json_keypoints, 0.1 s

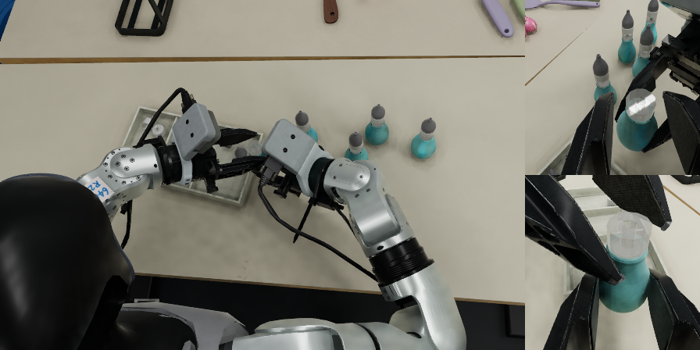R 283 -72 87, 41 83 -37, 89 -45 -1, 28. L 285 -68 126, 35 -85 -40, -92 -38 1, 33. Camera -8 -203 742, 37 18 -91, 4 -98 -18
{"right": {"points": [233.8, -171.6, 131.6, 261.7, -60.9, 87.5, 304.5, -82.4, 86.8]}, "left": {"points": [243.3, 33.7, 173.7, 260.7, -78.3, 126.4, 309.2, -58.4, 126.1]}}

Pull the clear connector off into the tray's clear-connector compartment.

{"right": {"points": [233.8, -171.5, 131.8, 274.2, -67.2, 87.3, 292.1, -76.1, 87.0]}, "left": {"points": [243.3, 33.4, 174.0, 262.4, -77.9, 126.6, 307.4, -59.4, 126.4]}}
